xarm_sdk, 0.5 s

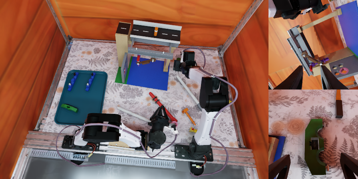R 556 -253 52, 71 1 -70, 2 -100 1, 69. L 179 -105 162, 99 -16 -2, 5 40 -92, 26. Camera -135 19 940, 47 2 -88, 8 -100 2
right.set_servo_cartesian([555.6, -253.4, 51.7, 179.6, -45.4, 1.7])
right.set_gripper_position(643)
left.set_servo_cartesian([179.2, -105.2, 162.1, -91.1, 23.6, -99.7])
left.set_gripper_position(243)

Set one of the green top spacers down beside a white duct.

right.set_servo_cartesian([573.2, -252.2, 37.0, 180.2, -46.4, 1.2])
right.set_gripper_position(654)
left.set_servo_cartesian([179.2, -105.2, 162.3, -91.1, 23.7, -99.8])
left.set_gripper_position(251)
